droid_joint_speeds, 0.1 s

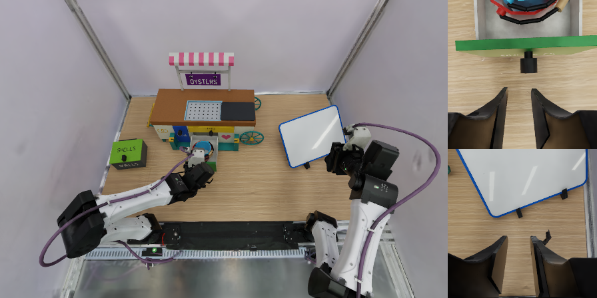R joints -26 40 55 -52 -21 -16, 207 -351 234, 82 -1 -57, -1 -100 1, 31. L joints -54 70 35 -22 -35 -38, 219 138 68, 72 -2 -69, -7 -100 -4, 28. Camera -116 13 863, 51 2 -86, -1 -100 -2

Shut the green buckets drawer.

[0.00, 0.00, 0.00, 0.00, 0.00, 0.00, 0.64, 0.00, -0.02, -0.01, 0.00, 0.01, -0.02, 0.68]
